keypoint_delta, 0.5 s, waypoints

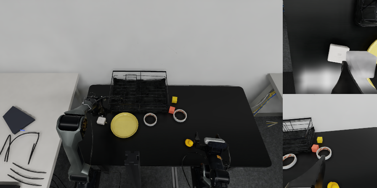R 329 853 326, 7 32 94, 99 6 -9, 100. L -257 986 516, 1 98 18, 100 0 -5, 34. Camera 1090, -1 82 57, 100 1 0

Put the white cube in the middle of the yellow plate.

R500500500 L604509471466500504534500500
